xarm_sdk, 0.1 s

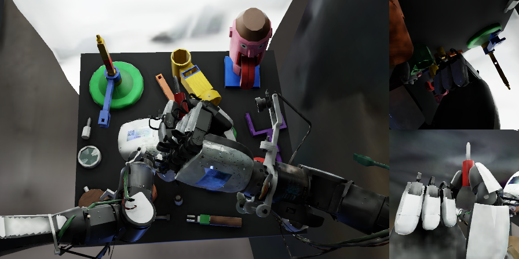R 398 6 325, 62 56 -55, 23 -80 -56, 14, tips 43 86 59, 44 47 64, 24 70 -1, 38 69 -17, 50 68 -32. L 427 38 44, 18 -59 -78, 96 28 1, 59, tips 22 -108 78, 21 -23 80, 20 -72 15, 37 -71 4, 53 -69 -8. Camera 150 -3 854, 37 -2 -93, -3 -100 0
right.set_servo_cartesian([397.7, 6.0, 325.1, -134.3, -38.5, -16.6])
right.set_gripper_position(129)
right.move_thumb(42.7, 86.1, 58.9)
right.move_index(44.0, 46.8, 64.3)
right.move_middle(23.7, 69.5, -0.9)
right.move_ring(38.0, 69.5, -16.5)
right.move_little(49.8, 67.9, -32.0)
left.set_servo_cartesian([427.3, 37.9, 43.6, 179.2, 38.4, 105.8])
left.set_gripper_position(514)
left.move_thumb(21.5, -108.3, 78.0)
left.move_index(20.5, -23.2, 80.1)
left.move_middle(20.2, -72.3, 15.2)
left.move_ring(37.0, -70.7, 3.6)
left.move_little(53.2, -68.6, -7.9)

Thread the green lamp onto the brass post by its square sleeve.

right.set_servo_cartesian([397.7, 6.0, 325.2, -134.3, -38.4, -16.7])
right.set_gripper_position(0)
right.move_thumb(42.7, 86.6, 59.1)
right.move_index(44.0, 46.5, 64.5)
left.set_servo_cartesian([428.2, 34.1, 37.8, 179.1, 38.3, 105.8])
left.set_gripper_position(487)
left.move_index(20.4, -22.4, 80.1)
